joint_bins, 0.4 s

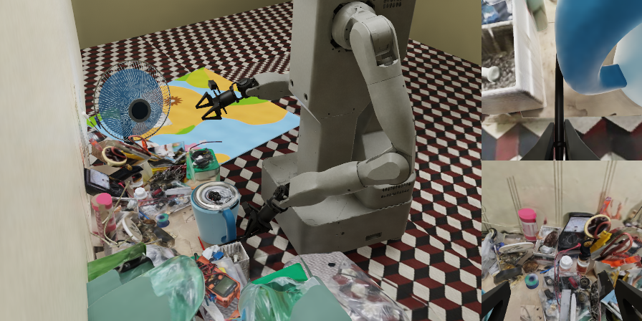R joints 31 -3 -3 126 -3 -26 0, 441 -257 436, 93 -3 -36, -3 -100 2, 89. L joints -9 32 -43 -87 39 11 -32, 401 165 110, 69 -2 -72, -13 -99 -10, 9. Camera 961 1543 1471, -30 -77 -56, -93 36 0

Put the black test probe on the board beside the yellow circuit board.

128 128 128 128 128 128 128 253 154 156 121 115 131 170 177 13
